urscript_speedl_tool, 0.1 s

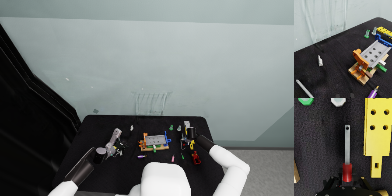R 343 1144 594, 2 97 25, 100 0 -7, 18. L -143 1019 519, 46 62 64, 81 0 -58, 23. Camera 1197, 2 71 70, 100 -3 0

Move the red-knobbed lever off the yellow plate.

speedl(in_tool([-0.036, -0.038, 0.011, 0.00, 0.00, 0.00]), a=5) # right
rq_move(255) # right
speedl(in_tool([0.000, 0.000, 0.000, 0.00, 0.00, 0.00]), a=5) # left
rq_move(168) # left
